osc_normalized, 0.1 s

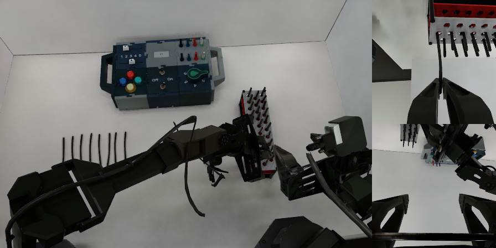R 168 -247 385, 79 22 -57, -23 97 6, 71. L 227 -249 187, 4 -67 -74, 100 0 5, 3. Camera -31 -39 931, 43 -2 -90, -9 -100 -2

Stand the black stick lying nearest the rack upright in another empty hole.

[0.000, 0.000, 0.000, 0.000, 0.000, 0.000, -1.00, -0.002, 0.001, -0.030, 0.000, 0.000, 0.000, 1.00]
